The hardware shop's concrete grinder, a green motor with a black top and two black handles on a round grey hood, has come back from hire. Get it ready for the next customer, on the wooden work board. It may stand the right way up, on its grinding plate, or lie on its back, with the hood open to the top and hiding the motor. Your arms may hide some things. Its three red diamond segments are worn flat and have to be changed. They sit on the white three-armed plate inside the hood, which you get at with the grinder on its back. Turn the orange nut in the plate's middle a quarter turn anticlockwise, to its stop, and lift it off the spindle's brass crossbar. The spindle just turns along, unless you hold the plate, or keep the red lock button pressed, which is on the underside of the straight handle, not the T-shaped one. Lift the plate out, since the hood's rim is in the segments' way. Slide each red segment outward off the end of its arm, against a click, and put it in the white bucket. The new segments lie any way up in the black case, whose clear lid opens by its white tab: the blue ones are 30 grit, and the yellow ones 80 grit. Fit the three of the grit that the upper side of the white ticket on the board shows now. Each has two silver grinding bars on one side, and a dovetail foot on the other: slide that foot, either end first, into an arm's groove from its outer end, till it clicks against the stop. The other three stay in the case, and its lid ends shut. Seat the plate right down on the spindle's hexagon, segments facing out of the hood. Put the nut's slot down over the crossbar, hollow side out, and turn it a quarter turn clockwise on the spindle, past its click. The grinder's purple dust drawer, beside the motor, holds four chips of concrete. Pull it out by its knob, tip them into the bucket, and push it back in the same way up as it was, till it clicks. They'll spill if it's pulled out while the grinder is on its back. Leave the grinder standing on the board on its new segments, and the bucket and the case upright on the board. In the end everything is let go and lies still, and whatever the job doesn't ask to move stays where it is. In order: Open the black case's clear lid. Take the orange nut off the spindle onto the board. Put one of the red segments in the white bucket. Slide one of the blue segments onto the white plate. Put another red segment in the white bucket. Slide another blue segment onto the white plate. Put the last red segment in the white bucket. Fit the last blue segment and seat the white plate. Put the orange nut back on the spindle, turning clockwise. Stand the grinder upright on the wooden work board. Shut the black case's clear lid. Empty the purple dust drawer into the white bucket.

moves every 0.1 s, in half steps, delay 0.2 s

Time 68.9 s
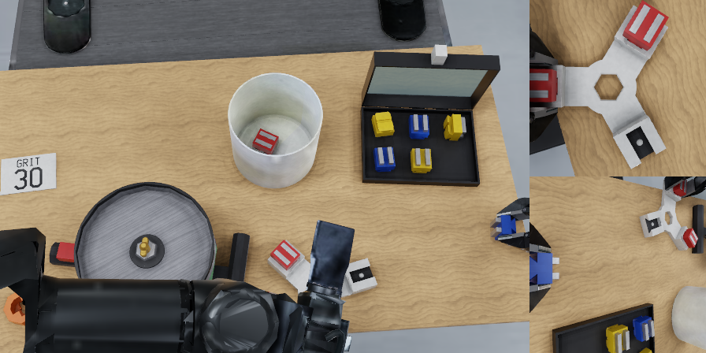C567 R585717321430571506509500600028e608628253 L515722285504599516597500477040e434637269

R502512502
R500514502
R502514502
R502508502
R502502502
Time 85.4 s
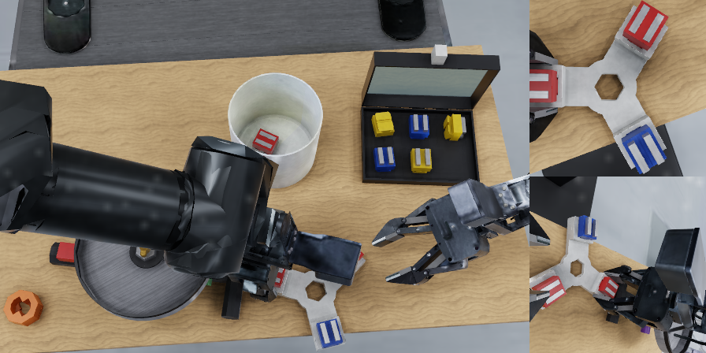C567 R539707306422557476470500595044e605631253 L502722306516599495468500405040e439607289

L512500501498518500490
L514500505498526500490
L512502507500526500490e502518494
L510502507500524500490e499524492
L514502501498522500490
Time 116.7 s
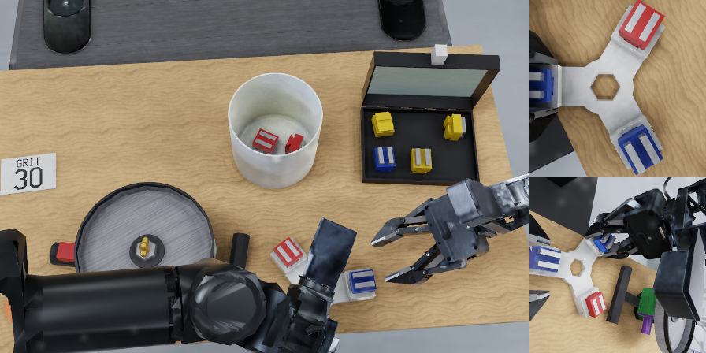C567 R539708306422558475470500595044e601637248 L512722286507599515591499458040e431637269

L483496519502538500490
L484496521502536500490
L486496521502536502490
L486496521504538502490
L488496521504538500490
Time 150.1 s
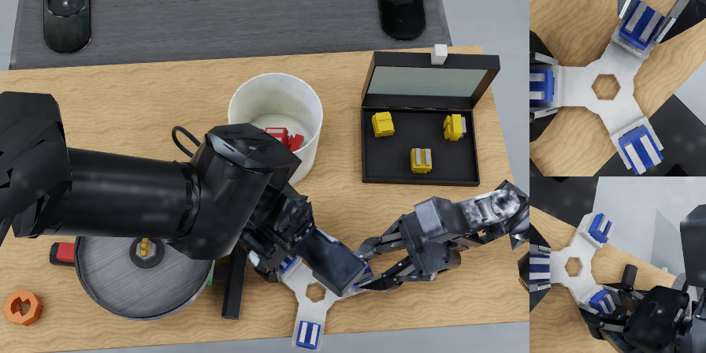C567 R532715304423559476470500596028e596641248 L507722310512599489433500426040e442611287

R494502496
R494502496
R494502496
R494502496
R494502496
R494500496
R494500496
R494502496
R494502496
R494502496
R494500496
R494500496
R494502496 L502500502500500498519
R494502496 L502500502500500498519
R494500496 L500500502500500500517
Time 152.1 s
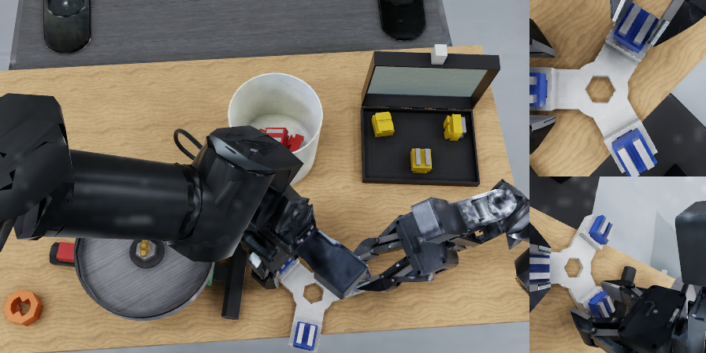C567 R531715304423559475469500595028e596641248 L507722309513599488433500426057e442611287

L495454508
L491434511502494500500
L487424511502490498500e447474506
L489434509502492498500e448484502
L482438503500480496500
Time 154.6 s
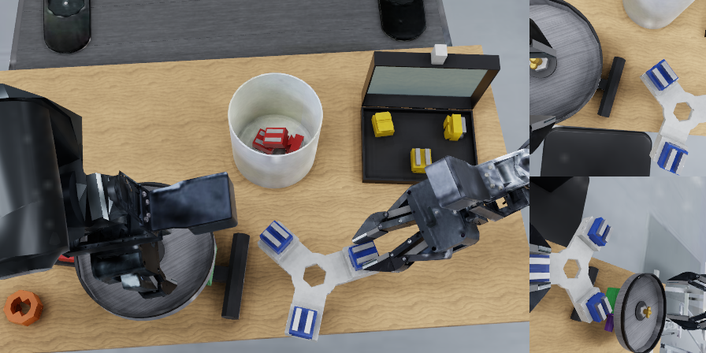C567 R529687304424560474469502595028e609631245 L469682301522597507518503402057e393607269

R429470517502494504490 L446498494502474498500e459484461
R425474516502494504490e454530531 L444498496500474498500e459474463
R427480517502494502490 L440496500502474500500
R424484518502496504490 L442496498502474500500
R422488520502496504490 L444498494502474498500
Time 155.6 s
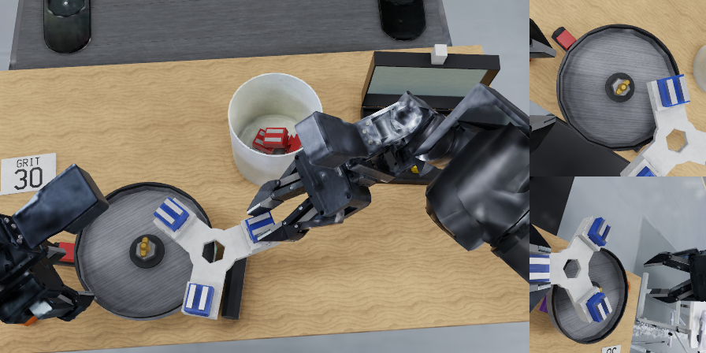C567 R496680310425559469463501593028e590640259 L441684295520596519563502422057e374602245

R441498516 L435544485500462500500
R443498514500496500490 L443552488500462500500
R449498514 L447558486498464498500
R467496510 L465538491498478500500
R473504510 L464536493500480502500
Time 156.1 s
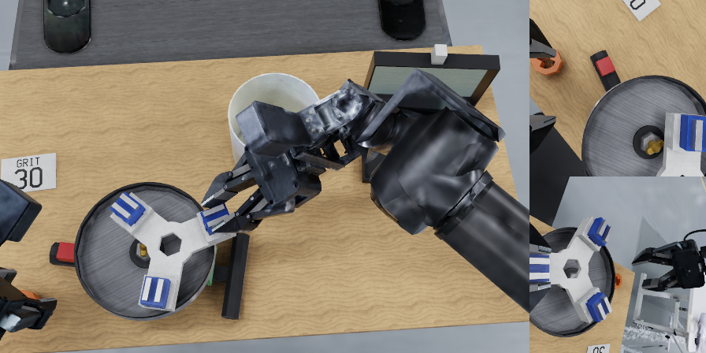C567 R483681313426559467460501592028e579642265 L427694292515595526585502447057e369599233

R475510510502498502490 L468538500502476498500
R471510508 L463544489498476500500
R483504507 L476524494498486502500
R488498505 L480518499500490500500
R490498505 L482518503502488500500
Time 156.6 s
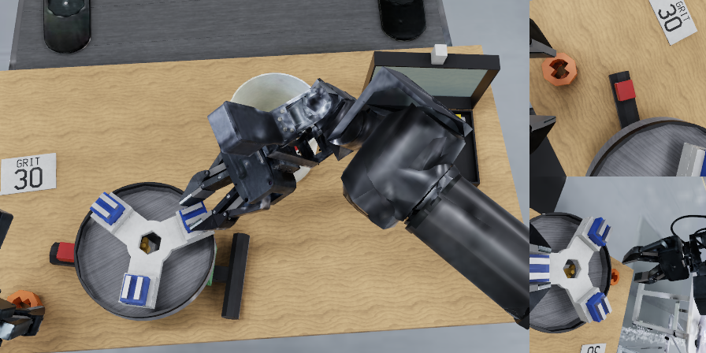C567 R477684314427559466459501591028e573642267 L420703290510595528593500464057e369600230

R488498505 L478522496500488502500
R490496505 L482518499500490500500
R492496505 L486514501500492500500
R492496505 L488512499500494500500
R492496505 L488512501500494500500
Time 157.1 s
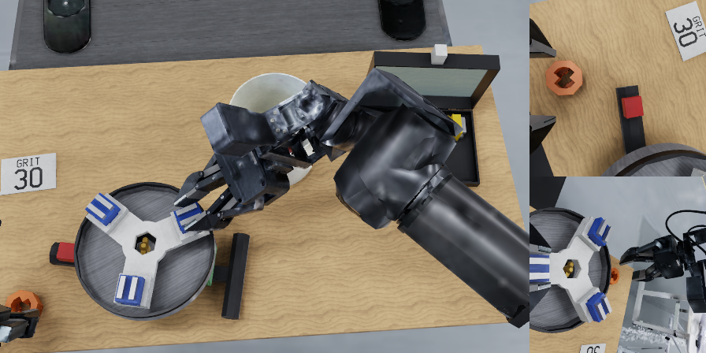C567 R475685314427559466459501591028e571642268 L417708290508595529596500473057e369601229

R492494505 L486512501500492500500
R494494506 L490508501502494500500
R494494504 L492504501
R496494504 L494500502
R496494504 L494498504
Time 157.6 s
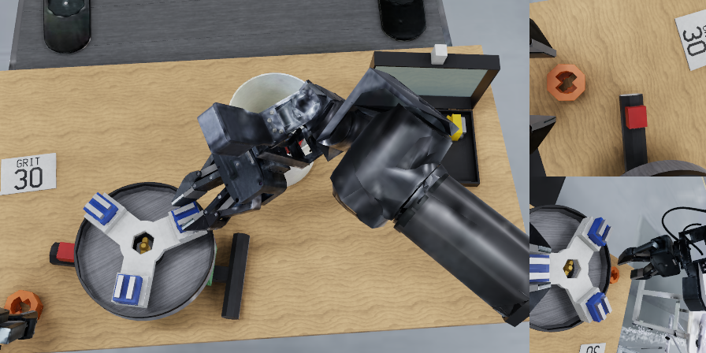C567 R475685315427559466459501591028e571642268 L416711289508595530598499478057e369602228

R496494504 L494498504
R496492504 L494498504
R496492504 L494498504
R496492504 L494500504
R496492504 L496500504
R496492504
R496494502
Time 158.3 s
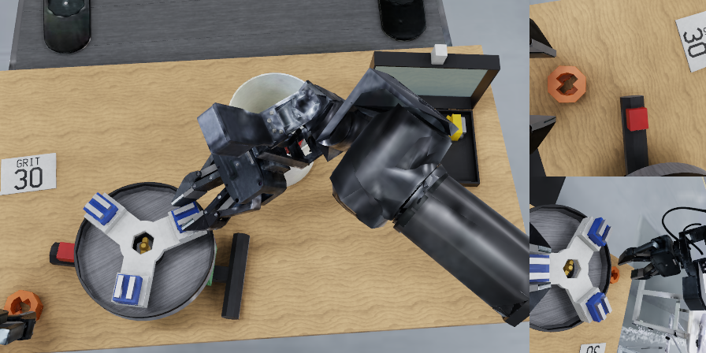C567 R475685315427559466459501591028e571642268 L415711289507595530598500478057e369602228

R498496502
hold
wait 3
R500500500500496500490 L501514508
R500502498 L503530518
L505524512
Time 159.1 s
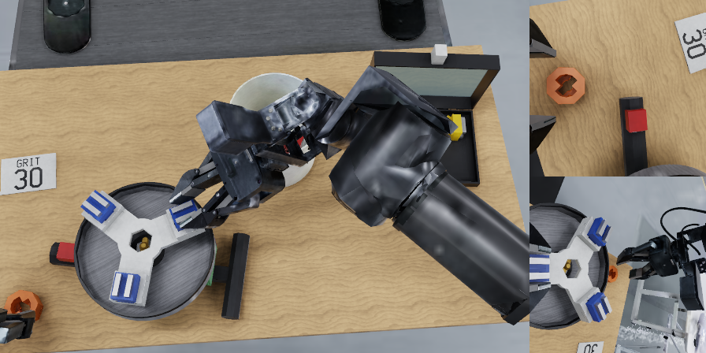C567 R474685315426559466458500591028e570642269 L415711290507595530598500478057e369602228

R500506496 L501520508
R502510498 L501522510
R502510498 L503520508
R500510498 L502518504
R500510496 L502518500
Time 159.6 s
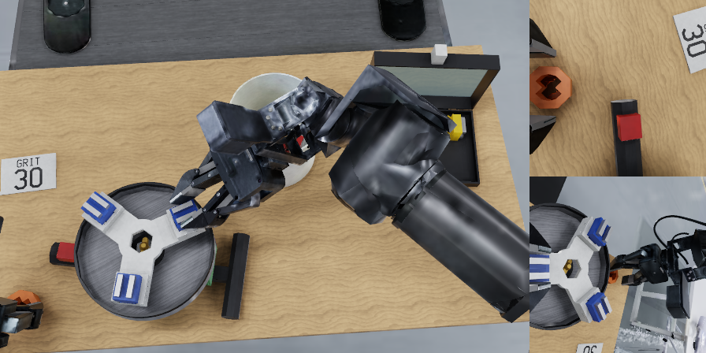C567 R474685315427559465457500590028e570642269 L415717294507595530598500478057e371607232

R500510496 L502518498
R502510496e504494506 L502516498
R502510498e503492508 L502510500
R504512500 L502508498
R502514500 L502510498
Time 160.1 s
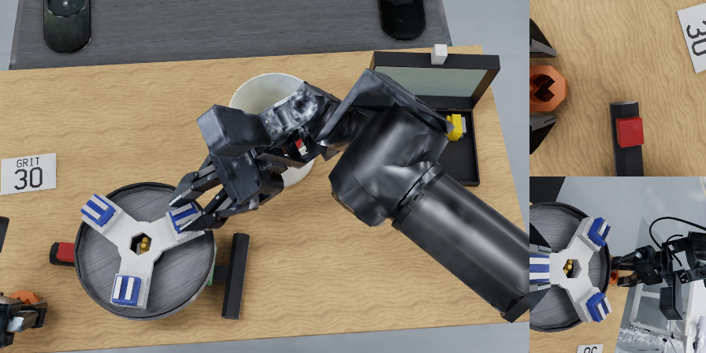C567 R474687315426558465457500590028e570642269 L415720295507595530598500478057e372609233

R500510498 L502508498498500500460
R500504498 L502504498498500500460
L502500498500500500460
L502500498500500500460
L502500498500500500460
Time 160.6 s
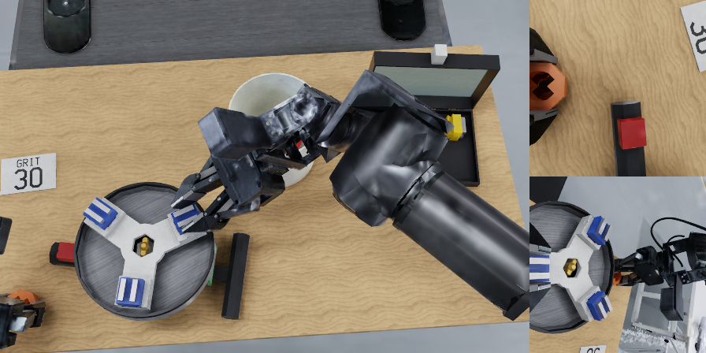C567 R474688315427558465457500590028e570641270 L415722295507595530598500478044e373610233

L500500498500500500460
L500500498
L502500498
L502502498
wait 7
R500502500 L500470500
L500442500
R502502500 L497440508
R502504500 L499450508
R502506502 L500456504
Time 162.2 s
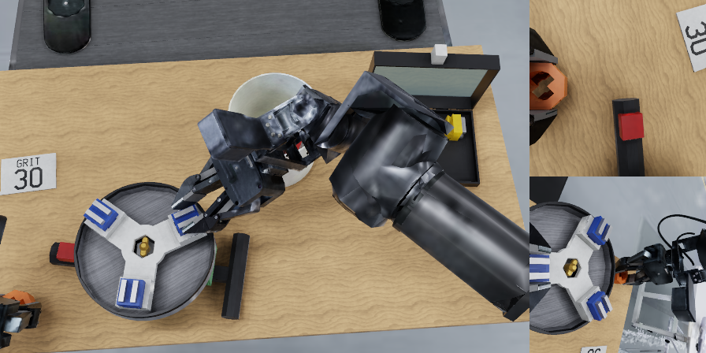C567 R474689315427559465457500590028e570641270 L415716294507595529598500478044e371607232

R502508502 L500458506
R500506502 L500466506
L500472506
R500502500 L498476506
L500484504
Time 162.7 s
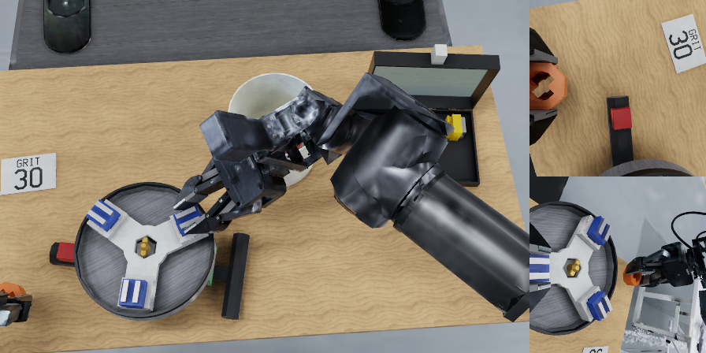C567 R475690315427559465457500590028e570641270 L416707294507595529598500478044e369602230

R498504500 L498492504
R496506500 L500496504
R498510500e499494508 L498496504
R500510500e501494508 L498496504
R504512502 L498496504
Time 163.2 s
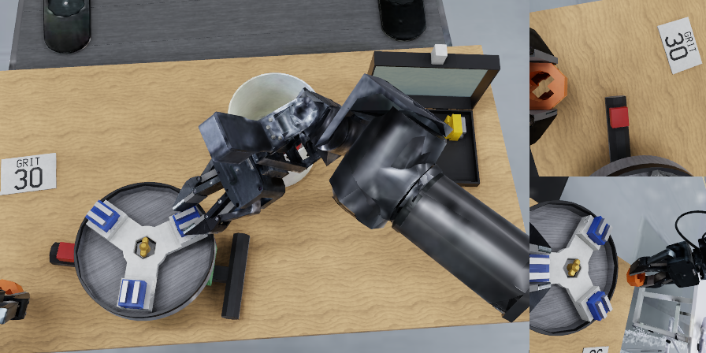C567 R474690315427559465457500590028e570641270 L416705294507595530598500478044e369601230

R502514502 L498496504
R500508502 L498496504
R500504502
hold
hold
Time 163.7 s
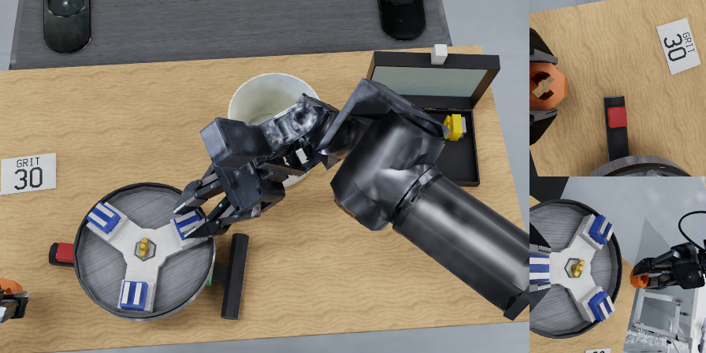C567 R474692315427559465457500590028e570641270 L415704294507595530598500478044e369600229

hold
L500478500
L500458500
L508430507502502500490
L516414507502506500490
L539432517502516500490
L558458524502524500490
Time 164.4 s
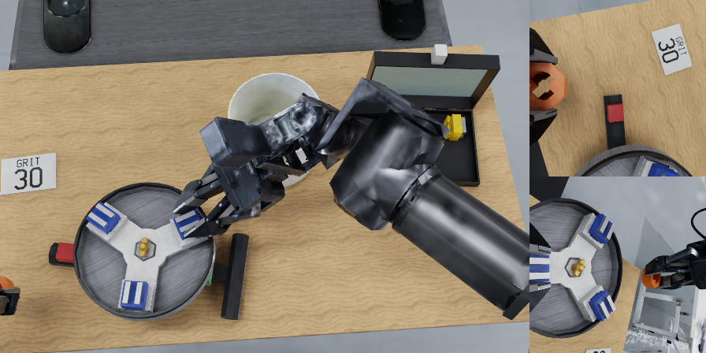C567 R474693315427559465457500590028e570641270 L416694294507595529597499478044e368597229

L555478520502520498490
L553484520502518500490
L563490521500524502490
L568490523500526498490
L562490525502524500490
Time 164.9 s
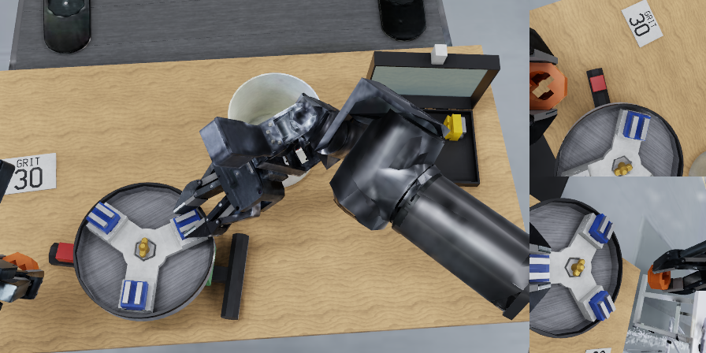C567 R474693315427559465457500590028e569641270 L428686298512595527592500461044e370599235

L566490525502524500490
L566490523502524500490
L563492523500524500490
L566492523500526500490
L564492523500524500490
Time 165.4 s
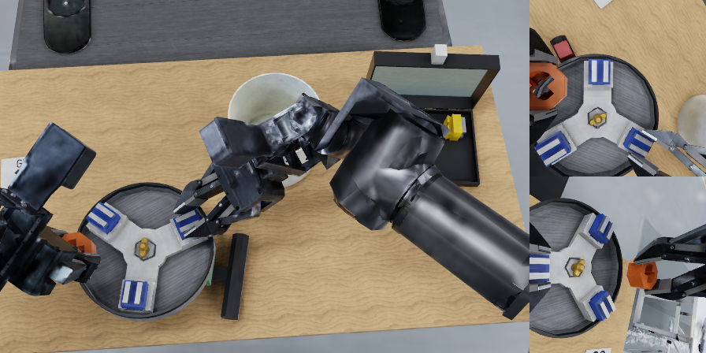C567 R474693315427559465457500590028e569641270 L445684304518595524581500442044e377605249

L553502518500520500490
L541510515500516500490
L533512508500514502490
L520508505500508502490
L508514501
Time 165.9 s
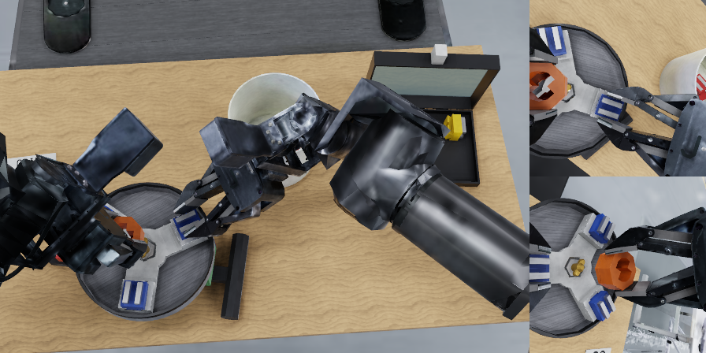C567 R474693315427559465457500590028e569641270 L458684308522595521569500428044e385609260

L500520500
L504522496
L504520496
L502518496
L502518496
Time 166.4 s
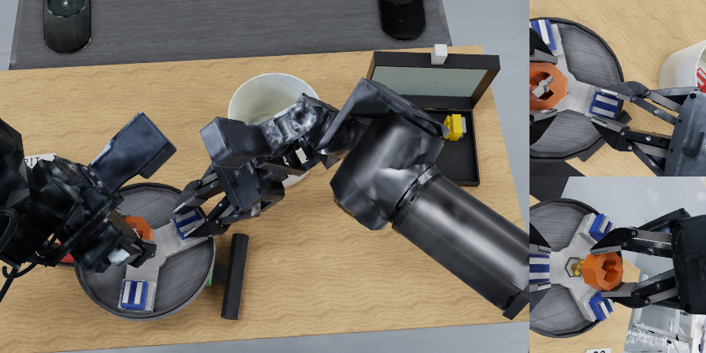C567 R474693315427559465457500590028e569641270 L460687309522595520568500426044e387611262

L502518496
L504514496
L504508496
L504504496
L502502498
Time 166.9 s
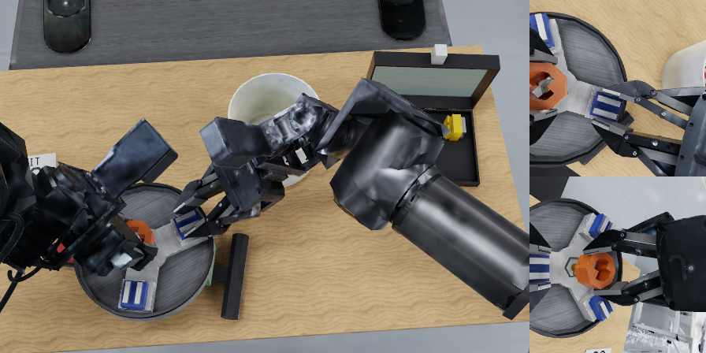C567 R474693315427559465457500590028e569641270 L460690309522596520568500426044e388612261

L502502498
L502502498
L502502498
L502502498
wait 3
L504506500502500498490
L506512500
L504514496
L502512498
L500510500500504498490
L500510502500508498490
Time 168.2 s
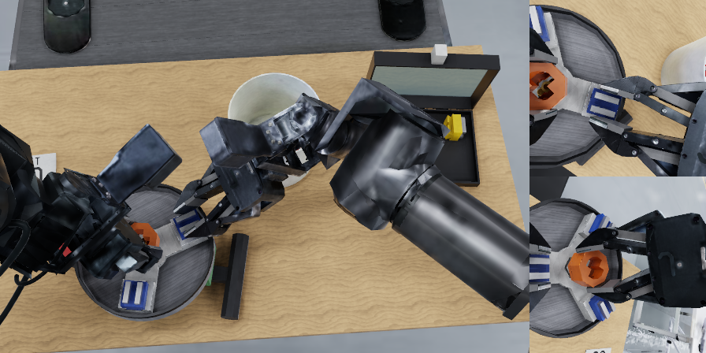C567 R474693315427559465457500590028e569641270 L461692309522595521567500426044e388613261

L498506498500498500490
L498504494500486502490
L498504496500494500490
L496504500500504500490
L500502500
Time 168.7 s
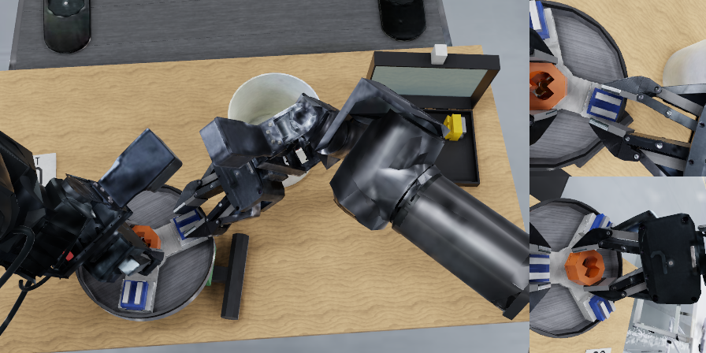C567 R474693315427559465457500590028e569641270 L461694309522595522569500427044e388614260

L504500500
L502502500
L498502500
hold
hold
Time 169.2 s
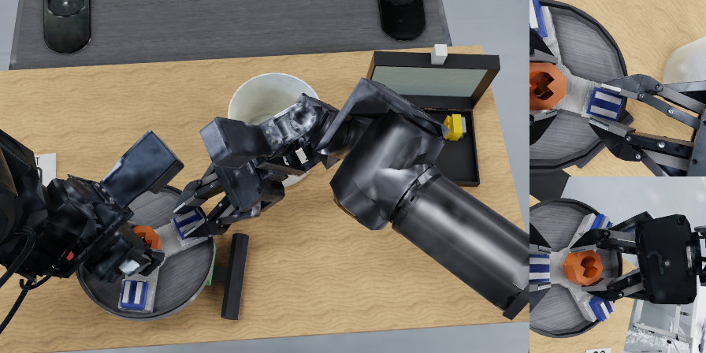C567 R474693315427559465457500590028e569641270 L461695309523595522567501426044e388614260

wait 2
L498506500
L500512500
L500514500
L500508498500516500490
L500504498500532500490
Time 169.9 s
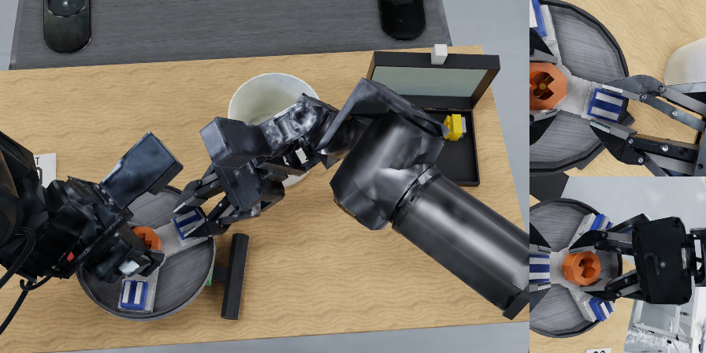C567 R474693315427559465457500590028e569641270 L461696309523595521567501426044e388614260

L500502498500538500490
L498500498500536502490
L498500498500536502490
L498502498500536500490
L498502498500536500490
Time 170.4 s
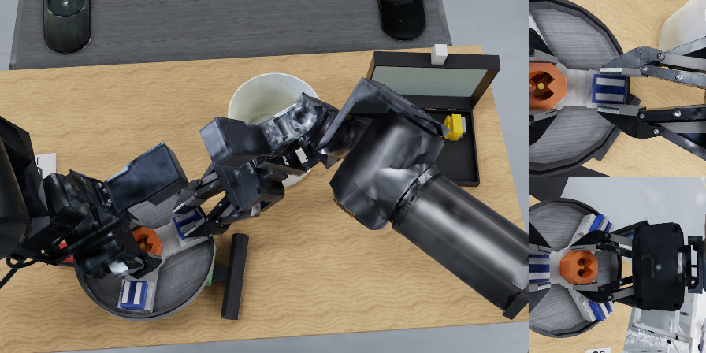C567 R474693315427559465457500590028e569641270 L461697309528595514544500410044e388610263

L498500498502536502490
L498502498502536502490
L498502498500538502490
L498502500500536500490
L498502500500536500490
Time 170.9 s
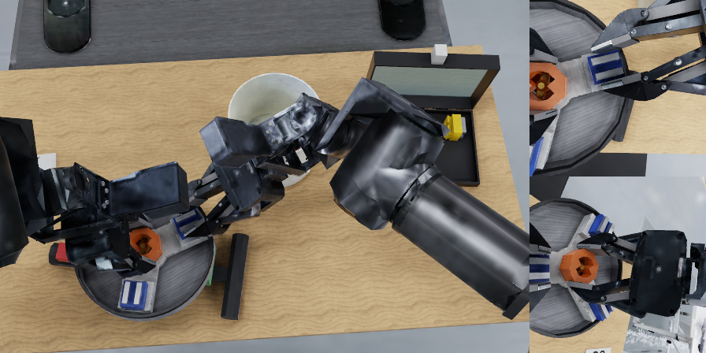C567 R474693315427559465457500590028e569641270 L461697309531595504512501401044e387604265

L498502500500536502490
L498502500500536502490
L498502500500536500490
L498502500500536500490
L498502500500536502490
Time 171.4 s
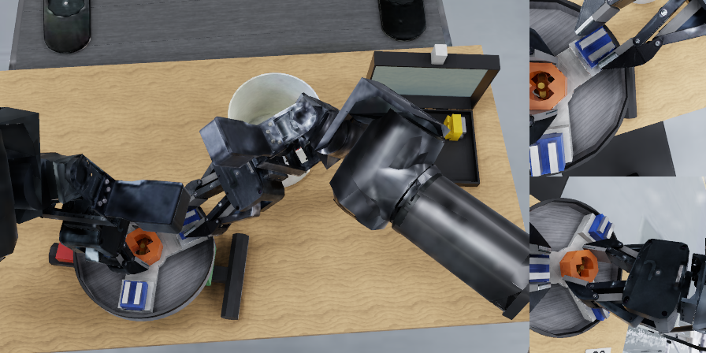C567 R474693315427559465457500590028e569641270 L461697308531595493478500402044e388600268

L498502500500536502490
L498502500500536500490
L498502500500536500490
L498502502500536500490
L498502500500536502490
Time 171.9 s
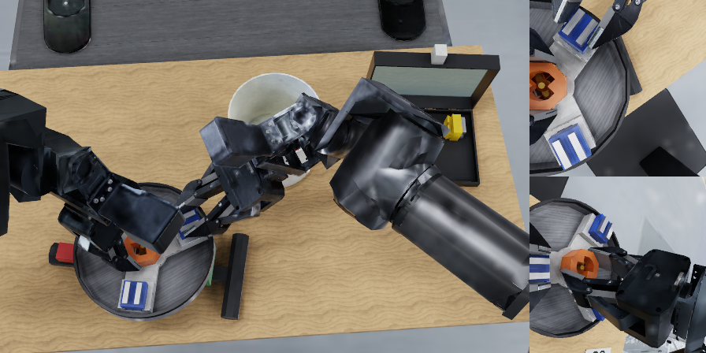C567 R474693315427559465457500590028e569641270 L461697308527595484447501415044e391598271

L498502502500536502490
L498502502500536500490
L498502502500536500490
L498502502500536500490
L498502502500520502490
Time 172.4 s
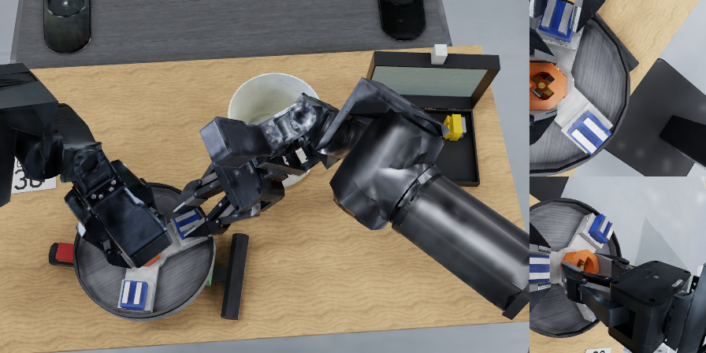C567 R474693315427559465457500590028e569641270 L461697308520595476421501438044e395598275

hold
hold
hold
hold
R500500502500500500518 L500502500500500500514
R500500502500500500518 L500502500500500500509
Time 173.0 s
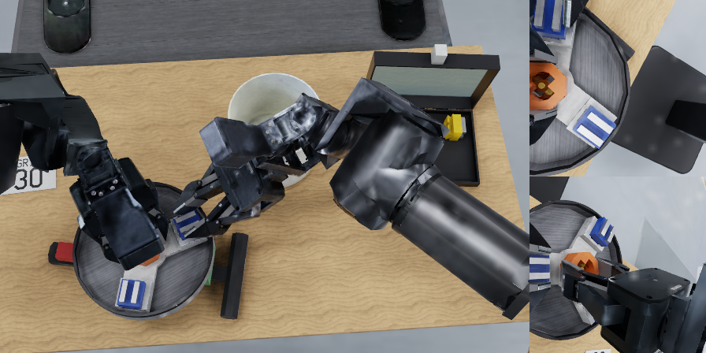C567 R474693315427559465457500590028e569641270 L461697308517595473415500448044e398597277

R500500502500500500515 L500500500500500500508
hold
R498496500
R498496500
hold
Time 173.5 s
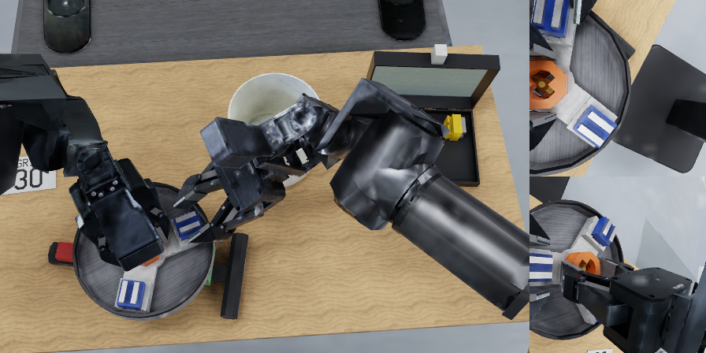C567 R475693315427559465457501590044e570641270 L461697308516595473415500448052e397597277

R508476505 L502476500
R517456509 L502454500
R533440518502506506500 L496424506500496496500
R543438521501514510500 L488404505498492494500
R547464519501522514487 L471416510499482492500
R543484513499524518487 L461434511497476490500
R534498504497518514491 L461456507495480492500
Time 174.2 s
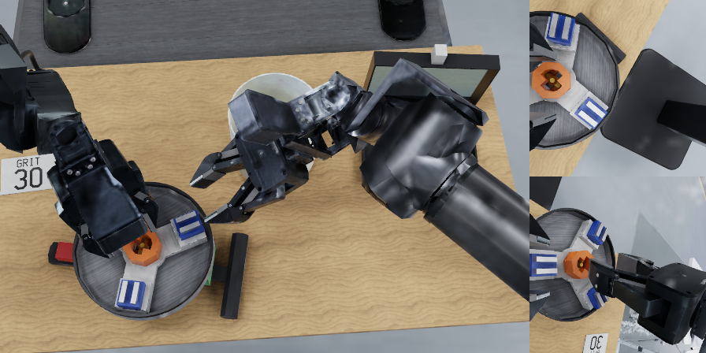C567 R482683319422556471464498593042e578640268 L458682308520594472417501444052e392591273

R537496509499522514489 L465474509497484492500
R543490513501530520491 L461488507497484492500
R553496514498534522485 L453494509497482492500
R553496512498532522490 L455494507495482492500
R553496512499532520488 L457500507495482492500
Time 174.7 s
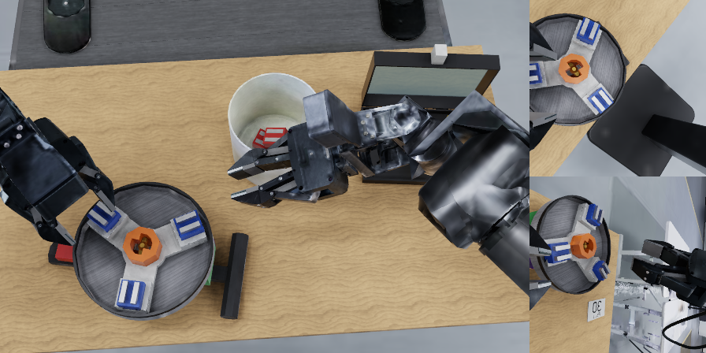C567 R492681323410543490487495599022e588642257 L448674309531591472428504431052e383588265

R553496512499532520492 L457506509494482494500
R551494512499532520488 L459508507496482494500
R551496514497532520493 L459508507497482492500
R551496516497532516500 L467518506495482492500
R551496518497532514500 L471528506495482492500
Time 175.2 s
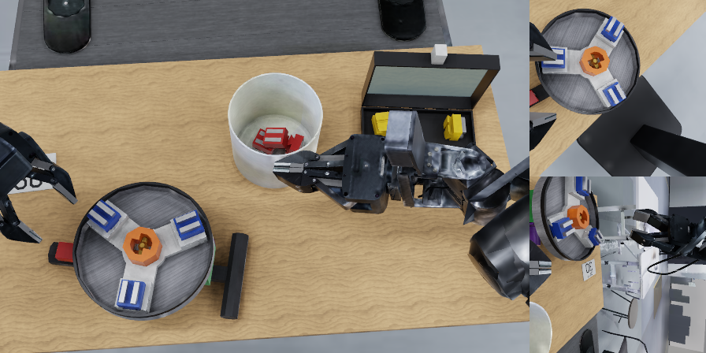C567 R505679328405526518517496598000e594644243 L438674311542587474439505421052e379589259

R549492518495532512500e504506452 L476530504495482492500
R549494518495532510500e501506454 L474530504494482494500
R545492519493530510500 L480538503494482494500
R545494521491530507500 L486546501494482494500
R544492523490530503500 L488548499494482494500
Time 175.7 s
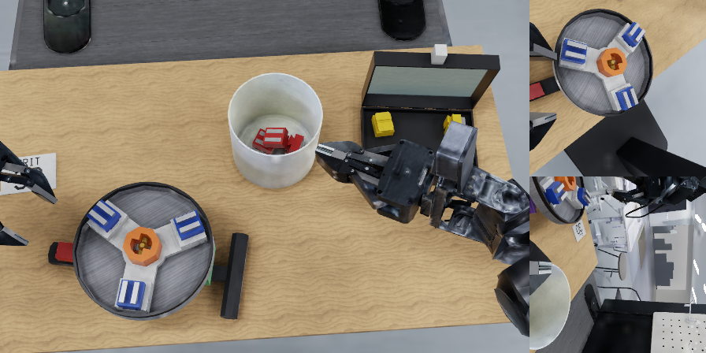C567 R518679333412517544546503589000e596645232 L432681312552583477453505412052e378593257

R542492523488530501500 L490546499495482492500
R542490525488530499500 L488548499495482492500
R540490525488528497500 L490552501494482494500
R540490527486528495500 L490550501494484494500
R540490529484528493500 L492546501496484494500
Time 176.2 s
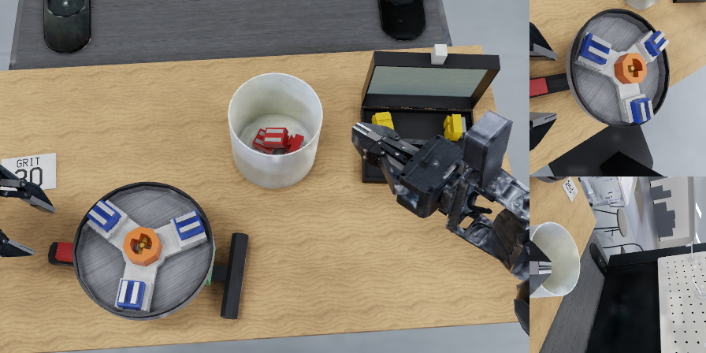C567 R529678341428523565569512572000e598644226 L429692312560578482468504405052e380600257

R538488529483528491500 L490542501496484494500
R536486531483526489500 L492536501496486494500
R533480537483526489500 L494532504496488496500
R533480539483526489500 L494528502496490496500
R531480538483526489500 L496524502498492496500
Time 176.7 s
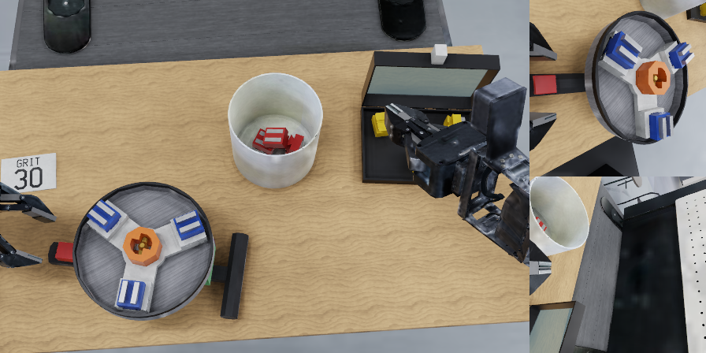C567 R540679348450542576586515548000e598644228 L427703313567574488481501402052e383608258

R533480539481526487500 L494524500498492496500
R531480540481526489500 L496518502498494498500
R533478543483526489500e449514566 L496516502498494498500
R520484528490516493500 L500508504
R514484525492514497500
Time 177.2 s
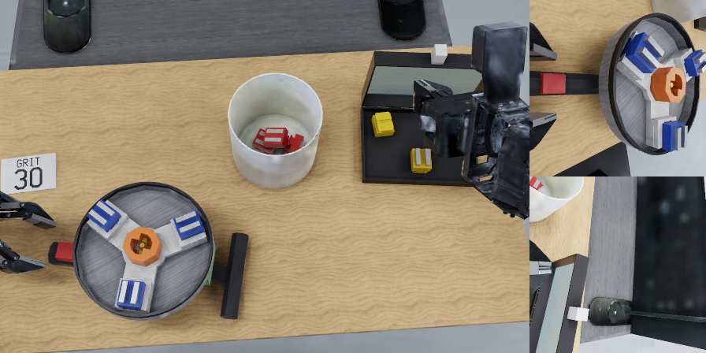C567 R550678356477562575597509522000e592646240 L426708313570571491487500401052e386613258

R522496522486518493500
R518488527488516493500
R509488519494508498500
R507492515496508500500
R511498511492510497500
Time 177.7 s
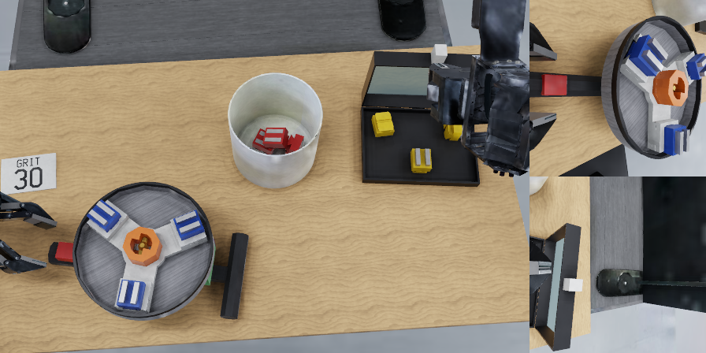C567 R556677361491571570600504508000e583647251 L426709313570571491488500401052e386614258

R509494513494508498500e498488528
R509492515494508498500e506486525
R513498513494508496500
R509496513494506498500
R505496508496504498500
